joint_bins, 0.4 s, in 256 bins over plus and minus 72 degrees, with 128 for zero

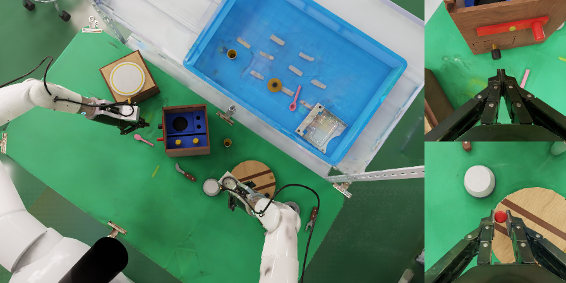R joints 115 -54 -103 64 -68 -65 27, 426 -158 83, 3 34 -94, 100 -9 0, 17. L joints -109 26 112 -78 48 40 -16, 425 230 80, 31 -50 -81, -85 -52 0, 0. Camera 329 -141 1539, 13 10 -99, 60 -80 0

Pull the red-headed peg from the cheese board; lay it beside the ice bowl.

133 116 127 130 127 128 145 6 128 128 128 128 128 128 128 0
